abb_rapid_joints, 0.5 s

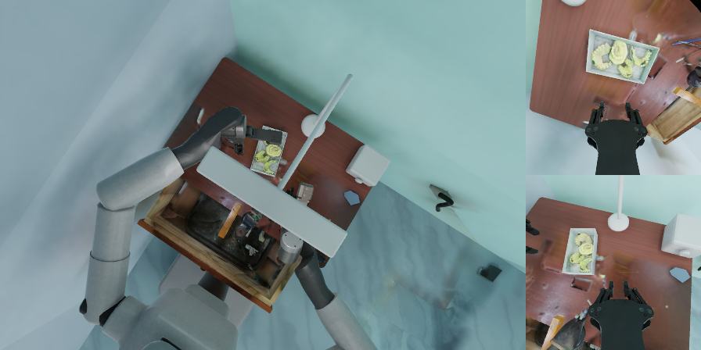R joints 75 36 -87 -104 118 29 -59, 519 -53 101, 61 19 -77, 31 -95 0, 23. L joints -104 21 126 -52 -53 48 -64, 560 195 105, 2 -5 -100, -89 -46 0, 50. Camera 450 41 1199, 5 3 -100, 54 -84 0
T_ROB_R: MoveAbsJ [75.5,36.1,-87.0,-103.8,117.6,28.5,-59.4], vmax, fine, tool0;
T_ROB_R: g_MoveTo 22.9;
T_ROB_L: MoveAbsJ [-104.0,20.6,126.0,-52.0,-53.1,47.6,-64.4], vmax, fine, tool0;
T_ROB_L: g_MoveTo 50.1;

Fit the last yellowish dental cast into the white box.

Stop;
